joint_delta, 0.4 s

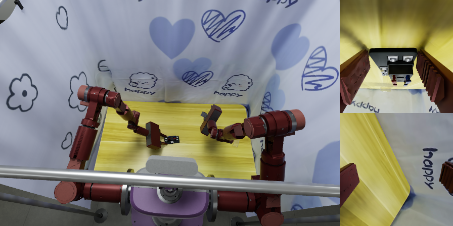R joints 52 101 99 121 25 -30 -78, 513 -214 215, 76 -7 -65, 58 -37 72, 85. L joints 161 -100 -94 -95 88 37 -23, 396 51 18, 10 -63 -77, 99 17 -1, 49. Camera -119 4 1270, 50 2 -86, 7 -100 2

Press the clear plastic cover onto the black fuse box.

R453504407471575652382501 L500500500500500500500458
